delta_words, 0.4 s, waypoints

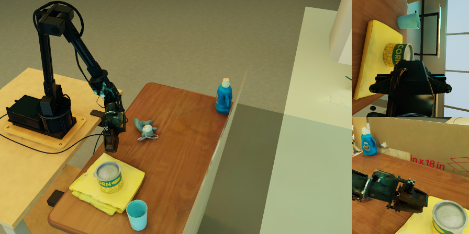R -170 641 594, 6 32 -94, -10 -94 -33, 15. Camera 730, 0 67 74, 100 0 0

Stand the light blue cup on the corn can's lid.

R right 15 up 24 near 24 tipaway 9 cw 12 tipright 11 open 12
